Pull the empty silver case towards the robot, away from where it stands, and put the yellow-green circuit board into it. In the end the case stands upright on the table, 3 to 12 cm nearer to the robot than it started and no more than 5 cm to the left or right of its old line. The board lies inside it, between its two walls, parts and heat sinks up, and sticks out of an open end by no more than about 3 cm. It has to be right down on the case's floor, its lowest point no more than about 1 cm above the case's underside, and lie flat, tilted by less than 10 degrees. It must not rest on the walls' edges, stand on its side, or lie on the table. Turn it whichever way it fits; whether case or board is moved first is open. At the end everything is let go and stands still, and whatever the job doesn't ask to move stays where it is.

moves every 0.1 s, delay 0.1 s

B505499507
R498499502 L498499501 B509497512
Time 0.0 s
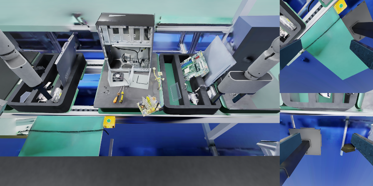C554 R599639335498600504600502501094e629602290 L390618335501600496575496434094e355582302 E500554

R498499502 L497499501 B513496516
L498499500 B516494519
B517494521
B517493521
B517493521
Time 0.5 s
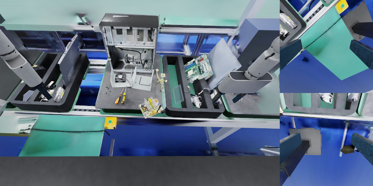C554 R604640341498600504600502502094e636603296 L396619338501600496575496434094e362583305 E500554

B517493521
B517494521
B518494521
B518494521
B518493521
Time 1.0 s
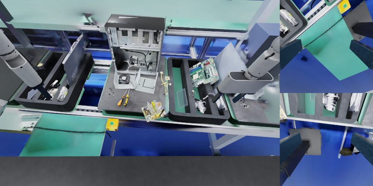C554 R601638339498600504600502502094e632600294 L392616336501600496576496435094e358580302 E500554

B517493521
B517493521
B517493521
B517493521
B517493521
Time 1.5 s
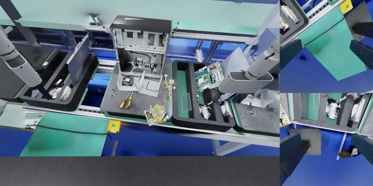C554 R606639339498600504600502503094e638601294 L397617334501600496576496435094e364582300 E500554

B517494521
B517494521
B517494521
B517493521
B517493521
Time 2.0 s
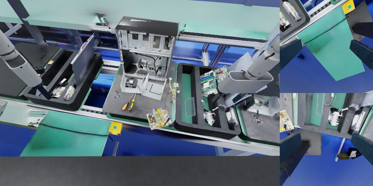C554 R605640341498600504600502502094e637603295 L397619338501600496575496434094e363583304 E500554

B517493521
B517493521
B517493521
B517493521
B517493521
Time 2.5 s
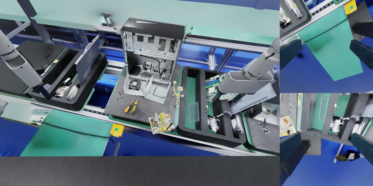C554 R604640340498600504600502503094e636602295 L395618336501600496576496435094e362582302 E500554

B517493521
B517493521
B517493521
B517493521
B517493521
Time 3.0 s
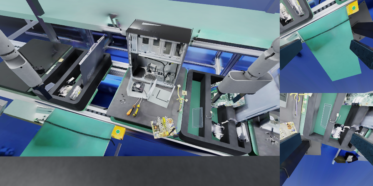C554 R605640342498600504600502502094e636603296 L396619338501600496576496435094e363583304 E500554

B517494521
B517494521
B517493521
B517493521
B517493521
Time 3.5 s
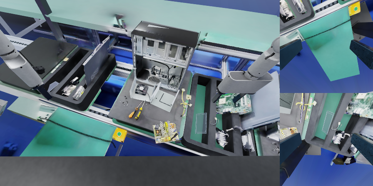C554 R602641341498600504600502504094e634603297 L393619336501600496576496435094e360583302 E500554

B517493521
B517493521
B517493521
B517494521
B517494521
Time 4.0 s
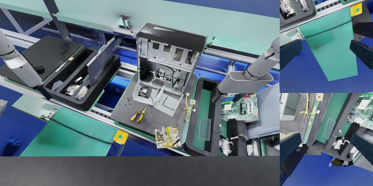C554 R604641340498600504600502502094e635604295 L395620338501600496575496434094e361584304 E500554

B517494521
B517494521
B517494521
B513496515
B509498509
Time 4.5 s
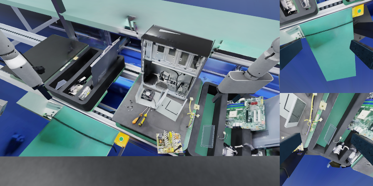C554 R605643342498600504600502503094e637605296 L396621337501600496576496435094e363586304 E500554

hold
hold
hold
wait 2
R493504495
R485509491
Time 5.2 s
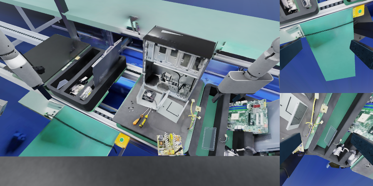C554 R605639338498600504600502501094e636602293 L396617337501600496575496434094e362582304 E500554

R474516485499500500494
R467520481499501499494e495507495
R462523477499501499492e495507495
R460524476499499500494
R457526475499500500492
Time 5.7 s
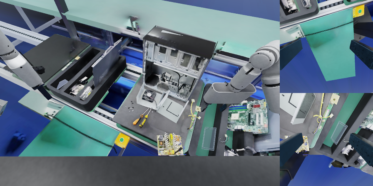C554 R589649329499600503600501500087e631607291 L396617337501600496575496434094e362582304 E500554

R457526475499500499493
R457526474499500500492e482510496
R457525474499501500494e483507497
R461523477499500499494
R462522478499500500495
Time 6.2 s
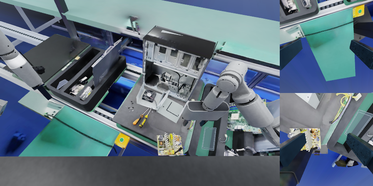C554 R565664315500600501600500499075e618615287 L396617337501600496575496434094e362582304 E500554

R464521479
R466519480e479506496
R468518481e480503498
R469518482499500499500
R476513487
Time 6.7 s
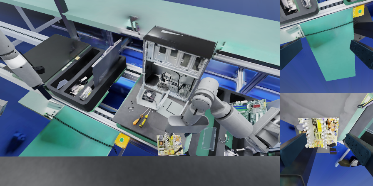C554 R547674305500600500600500498073e607620284 L396617337501600496575496434094e362582304 E500554

R482509490
R491505495
R497502498
hold
hold
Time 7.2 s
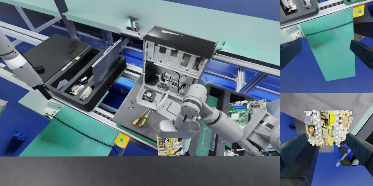C554 R542676302500600499600500499073e602622282 L396617337501600496575496434094e362582304 E500554

R503510501
R505519501500499500500
R504524500
R502525500
R501521500
R500516500
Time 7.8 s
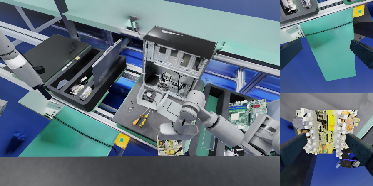C554 R544688303500600499600500499073e604624279 L396617337501600496575496434094e362582304 E500554

R500509500500500500461
R500503499500500500461
R500500499500500500472
R500500500500500500485
R500500500500500500486
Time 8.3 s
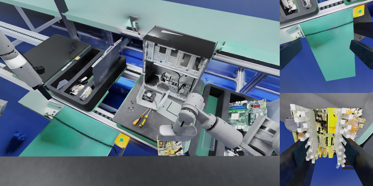C554 R544690303500600499600500499049e604624278 L396617337501600496575496434094e362582304 E500554

R500500500500500500486
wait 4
R500490501
R499479502
R498484504500509500490
R497492506500518500490
R496496507500524500490
R495497509500527500490
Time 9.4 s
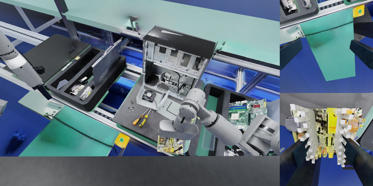C554 R543684305501600499597499476049e600624278 L396617337501600496575496434094e362582304 E500554

R494497510500528500490
R494497510500528500490
R494498510500528500490
R494499511500528500490
R493499512500528500490
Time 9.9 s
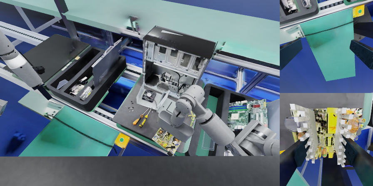C554 R540683310501600499571498430049e592626275 L396617337501600496575496434094e362582304 E500554

R492499512500529501490
R493500511500529501490
R494501510500528500490
R495501509500528500490
R495500509500528500490
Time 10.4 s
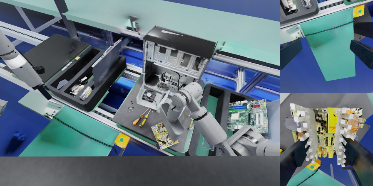C554 R538684315501600499529499404049e584626273 L396617337501600496575496434094e362582304 E500554

R495501509500528500490
R494501508500528500490e488497500
R494501509500528500490e490496501
R495501510500528500490
R495502509500527500490
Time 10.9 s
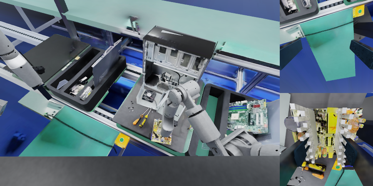C554 R535684321501600499470499405049e576624272 L396617337501600496575496434094e362582304 E500554

R495502509500525500490
R496501506500518500490e495497502
R497500504500512501490e499498503
R498500503500505500490
hold
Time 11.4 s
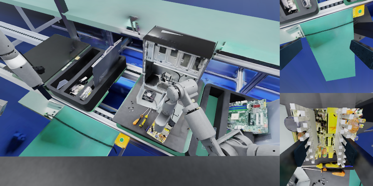C554 R533685323501600498443499418049e571623272 L396617337501600496575496434094e362582304 E500554

hold
hold
hold
R504501507501501501490
R508503513
R512502519500501500490
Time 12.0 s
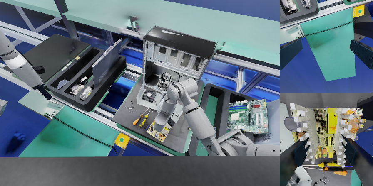C554 R534685325500600499442500418049e572622273 L396617337501600496575496434094e362582304 E500554

R514501522
R517500525
R519500526
R519500527
R518500528
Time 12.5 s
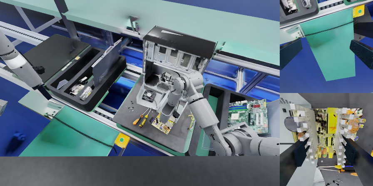C554 R544686339500600499442499419049e576618282 L396617337501600496575496434094e362582304 E500554

R518500528
R518500527e514488521
R519500527e515486521
R520500527
R514501522
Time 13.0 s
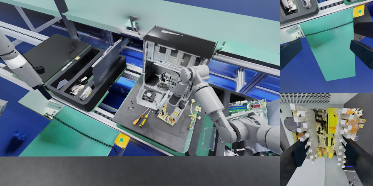C554 R554687353500600499442499419049e581612291 L396617337501600496575496434094e362582304 E500554

R510503515
R506506508
R502507504
R501504502
hold
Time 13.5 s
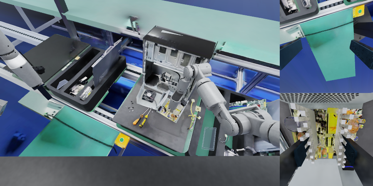C554 R557689357500600499441499419049e583609295 L396617337501600496575496434094e362582304 E500554

hold
hold
R499500500500500500517
R500500500500500500517
R500500500500500500511
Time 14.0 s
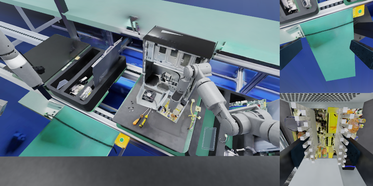C554 R556689357500600499441499419065e583609295 L396617337501600496575496434094e362582304 E500554

hold
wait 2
R500490500
R500479500
R501471500500492500500
R502468498500483500500
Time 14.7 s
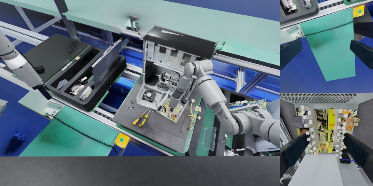C554 R556683357500600499444499417065e583608296 L396617337501600496575496434094e362582304 E500554

R502469496501473500500
R503471495501466500500
R506479492500465500492
R507485490500465500492
R508492489500465499491
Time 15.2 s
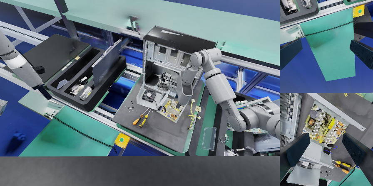C554 R558668354499600500504500400059e591607298 L396617337501600496575496434094e362582304 E500554

R508498488500465499494
R509500487500465500492
R510500486500465500493
R509501486500467500492
R508501487500470500494
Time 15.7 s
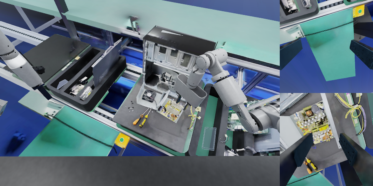C554 R562668347499600500565500424047e602608297 L396617337501600496575496434094e362582304 E500554

R506501491500479499495
R505501494500486499500
R502500497500492500500
hold
hold
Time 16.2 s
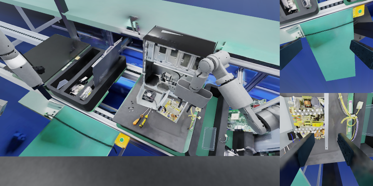C554 R564668344500600499581500442043e607609297 L396617337501600496575496434094e362582304 E500554

hold
R501507499500500500492
R501514499500500500492
R501516499500500500493
R500515499500500500495
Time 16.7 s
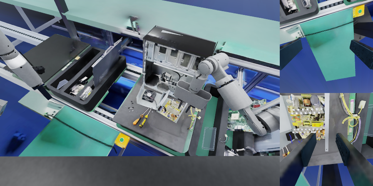C554 R564672344500600500581500442035e607610295 L396617337501600496575496434094e362582304 E500554

R500514499500500500495
R500513500
R500507500500500500468
R500502500500500500469
R500500500500500500480
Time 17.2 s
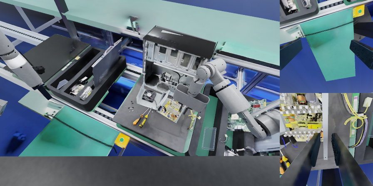C554 R565677344500600500581500442014e607612294 L396617337501600496575496434094e362582304 E500554

R500500500500500500493
R500500500500500500493
R500500500500500500493
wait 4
R499498497
R497496493
R495497487
R492499482
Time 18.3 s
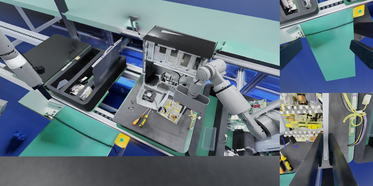C554 R564677341500600499581499442008e607613293 L396617337501600496575496434094e362582304 E500554

R491500479
R491501479
R491501480
R491500480
R493501485
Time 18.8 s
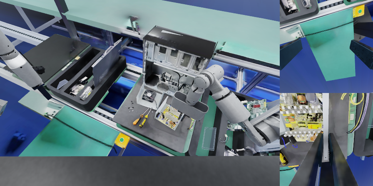C554 R559677330500600499581499442008e607617288 L396617337501600496575496434094e362582304 E500554

R495503489
R498502495
hold
hold
hold
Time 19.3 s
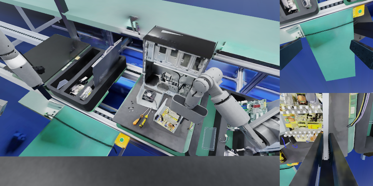C554 R558677328500600500581500441008e607618287 L396617337501600496575496434094e362582304 E500554

R500500500500500500528
R500500500500500500528
R500500500500500500520
R500500500500500500507
hold
hold
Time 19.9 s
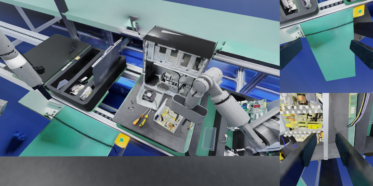C554 R558677328500600500581500442035e607617288 L396617337501600496575496434094e362582304 E500554

hold
R500491500
R500481500
R501471499
R502464497
R506465492
R509468487
